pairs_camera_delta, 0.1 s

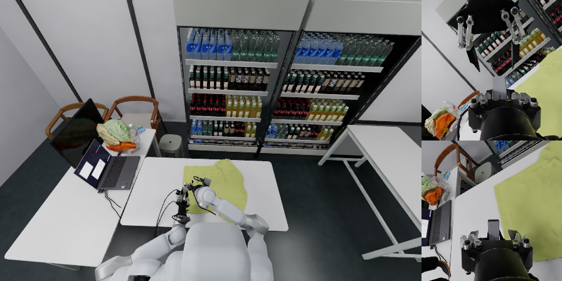R -150 314 1152, -47 14 87, 80 48 35, 74. L -182 344 1196, -1 -67 74, 76 48 44, 35. Camera 1272, 3 -68 -73

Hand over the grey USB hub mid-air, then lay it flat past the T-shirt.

R: position x=-3 y=+1 z=+6 grip=-16 | L: position x=+0 y=+0 z=+0 grip=-35
